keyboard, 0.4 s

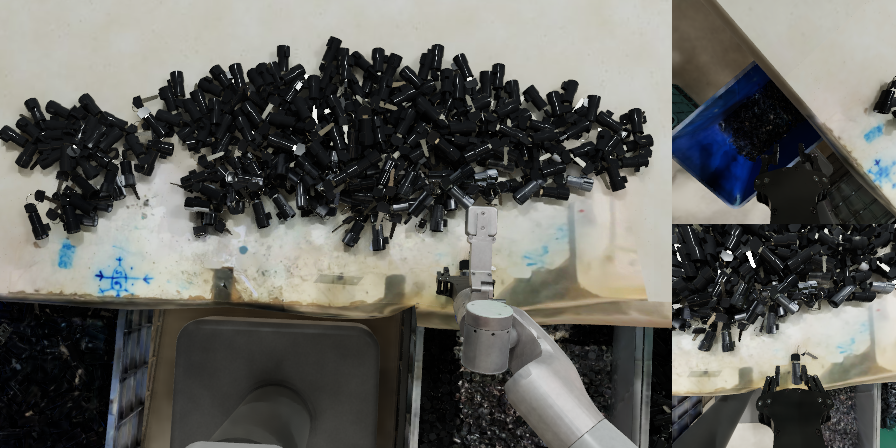R 192 1237 21, 2 94 34, 100 -1 -5, 40. L -577 1271 -93, -14 97 22, 67 -7 74, 38. Camera 1292, -1 100 8, 100 1 0

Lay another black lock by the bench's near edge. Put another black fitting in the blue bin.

R> a4 w8 L> d21 r21 w34 e3
